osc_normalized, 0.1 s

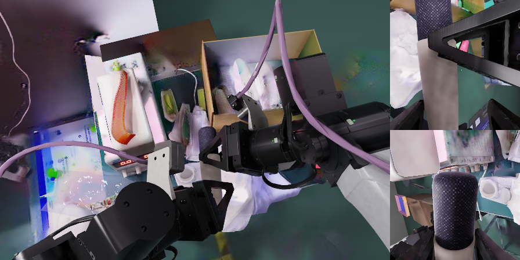R 273 -12 213, -1 75 -66, 11 -66 -75, 34. L 214 -12 227, 51 -62 -60, 4 -68 74, 56. Camera 149 -4 660, 36 6 -93, 7 -100 -3

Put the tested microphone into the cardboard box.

[0.018, -0.011, 0.002, -0.003, -0.004, -0.004, 1.00, -0.047, 0.021, 0.051, 0.003, -0.017, -0.008, -0.26]
